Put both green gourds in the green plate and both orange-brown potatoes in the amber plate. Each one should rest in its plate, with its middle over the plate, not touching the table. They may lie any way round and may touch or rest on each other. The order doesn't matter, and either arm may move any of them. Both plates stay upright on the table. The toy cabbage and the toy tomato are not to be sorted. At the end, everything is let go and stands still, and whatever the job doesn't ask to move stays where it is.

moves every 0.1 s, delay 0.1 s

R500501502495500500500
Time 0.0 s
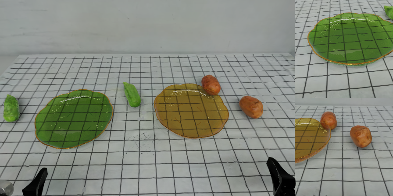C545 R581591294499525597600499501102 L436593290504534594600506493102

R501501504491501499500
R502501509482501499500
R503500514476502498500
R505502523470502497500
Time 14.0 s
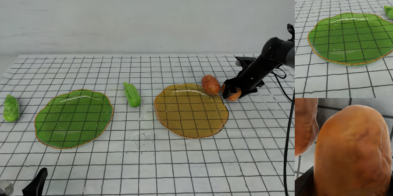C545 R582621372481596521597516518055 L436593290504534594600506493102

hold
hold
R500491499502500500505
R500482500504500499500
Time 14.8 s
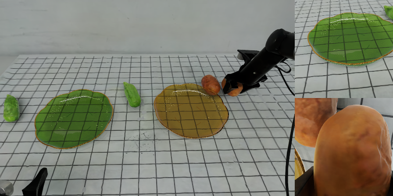C545 R578610369480595526597515519055 L436593290504534594600506493102

R443484472504495500500
R441506470500494500500
R451522474497495500500
R461528479496496499500
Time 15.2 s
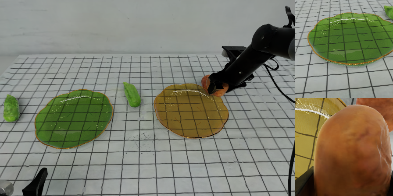C545 R559606360478594526595515526055 L436593290504534594600506493102

R474528487496497499500
R484528493496498498500
R493523498497499498500
R498517500
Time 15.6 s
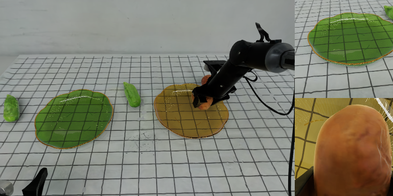C545 R549614354478596519594516529055 L436593290504534594600506493102

R501509502500501499522
R502504503501501499522
R503501502501500500514
R503500502
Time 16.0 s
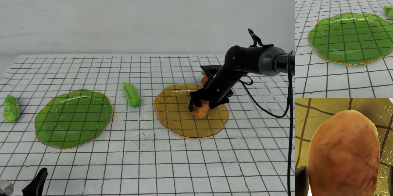C545 R548618354478596517595516528075 L436593290504534594600506493102

R502500502
R502500502
R503500502
R502500502
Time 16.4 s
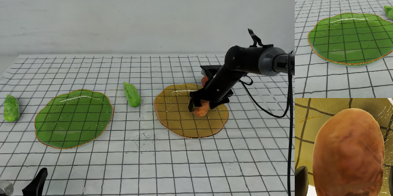C545 R548618354478596517595516528076 L436593290504534594600506493102

R502500501
R502500500
hold
hold
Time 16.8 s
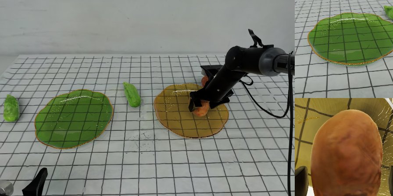C545 R549618354478596518594516529076 L436593290504534594600506493102

hold
hold
R501490501503501500500
R503481502505501500500
R511466513509505501500
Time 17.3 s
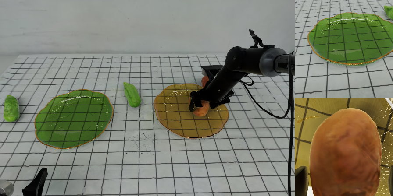C545 R549617354478596519594516529076 L436593290504534594600506493102

R519455525513510502500
R529459542514516502523
R534465554515520503523
R533478556512520502513
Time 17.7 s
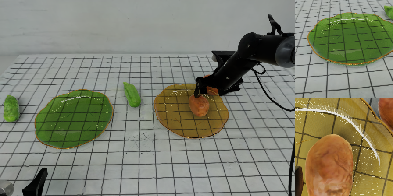C545 R555606363479592533597514521092 L436593290504534594600506493102

R531490553510518502500
R522498540506513502500
R515500528504509501500
R508499516502505501500
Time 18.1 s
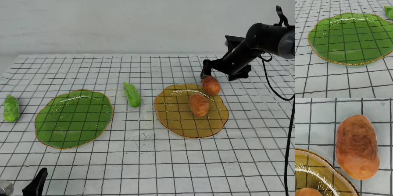C545 R564603378485588545599515504099 L436593290504534594600506493102

R503498509502503500500
R501499505
R501499503
R500499503
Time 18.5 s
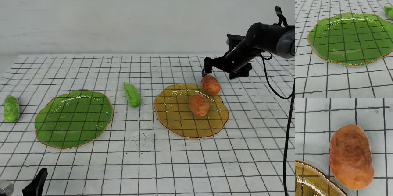C545 R566603381486587547599515502099 L436593290504534594600506493102

R500499502
hold
hold
R499499502
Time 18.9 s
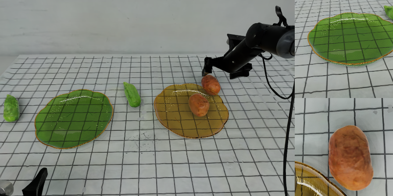C545 R566603381486587547599515501099 L436593290504534594600506493102

hold
hold
hold
hold
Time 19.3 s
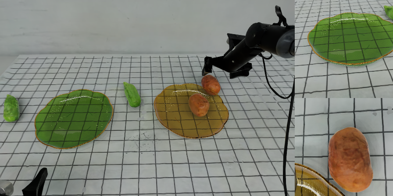C545 R566602381486587547599515501099 L436593290504534594600506493102

R499509502495501501500
R499519505490503501500
R499533507483505502500
R499544506478507502500
R498545503480506501500
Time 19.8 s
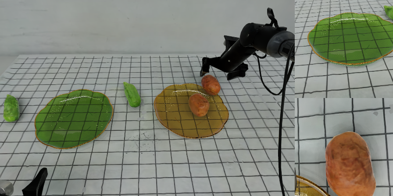C545 R566608385487591540599516496099 L436593290504534594600506493102

R497543501484504500500
R497531499490502499500
R497522498494500499500
R498508497497500500460
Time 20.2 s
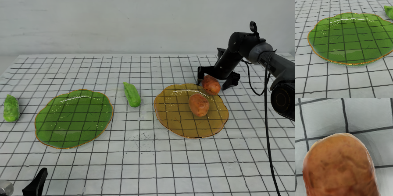C545 R566622387488596527598515488099 L436593290504534594600506493102

R499500497498499500460
R499499496498499500460
R499499496498499500460
R499500495498500500460
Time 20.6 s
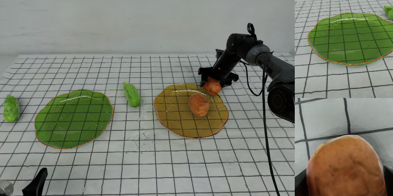C545 R565622387488596526598515488061 L436593290504534594600506493102

R499500496498500500460
R499500496498500500460
R499500496498499500460
R499499497
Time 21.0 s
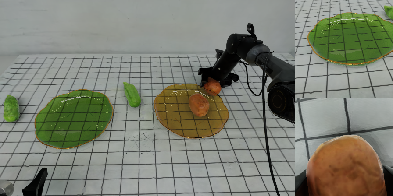C545 R565622387488596525598515488060 L436593290504534594600506493102

R499499498
hold
hold
hold
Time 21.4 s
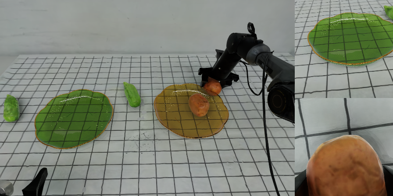C545 R565622386489596524598515488060 L436593290504534594600506493102

hold
R502492504503501500505
R505482507505501501500
R500460506509507501500
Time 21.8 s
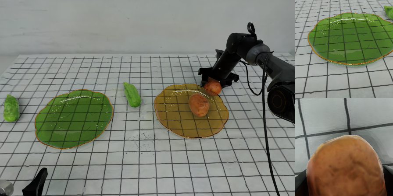C545 R565622386489596524598515489060 L436593290504534594600506493102

R495439505512512502500
R479435489510517503500
R464443472507517504500
R451459457503516504500
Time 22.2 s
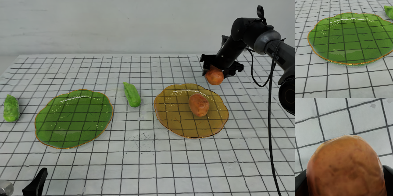C545 R562606385491594534596518477060 L436593290504534594600506493102

R446468452502516505500
R446477450502515505500
R447483449503515505500
R452505453500514503500
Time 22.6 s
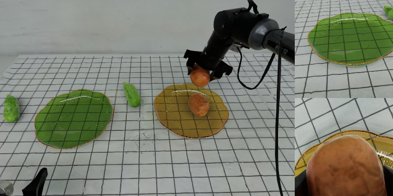C545 R544596369493593535590521462060 L436593290504534594600506493102

R457525458498514502500
R472544473495514499500
R486553486494514498500
R497549497495511497500
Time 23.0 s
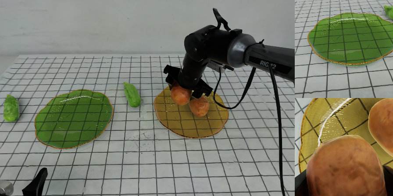C545 R530603355498595532583520448060 L436593290504534594600506493102

R501545500495508496500
R502532501497504497500
R501521501498501498500
R500510502500500499519
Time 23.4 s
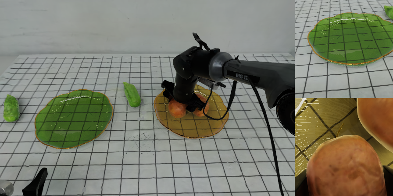C545 R530617354504596526578513439060 L436593290504534594600506493102

R500505502501500499519
R500502502501500500512
R500502502
R500502502
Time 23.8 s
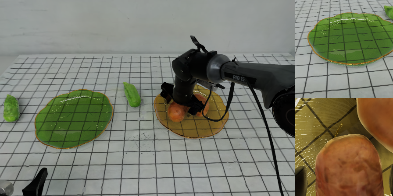C545 R530618354505596526579512439078 L436593290504534594600506493102

R500502501
R500502501
R501502500
R502502499
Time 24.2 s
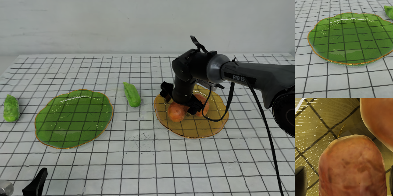C545 R530618355504596527579513440078 L436593290504534594600506493102

R502502499
hold
hold
hold
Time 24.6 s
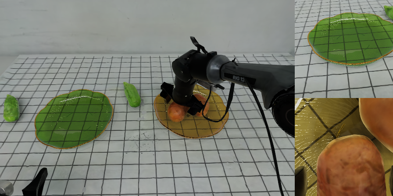C545 R530618355504596527579513440078 L436593290504534594600506493102

R501490498501499500500 L498501502495499500482
R502480497503500501500 L497501504490498500482
R513461489503501502500 L492501509481495500490
R524446483503503502500 L488500514474492499500
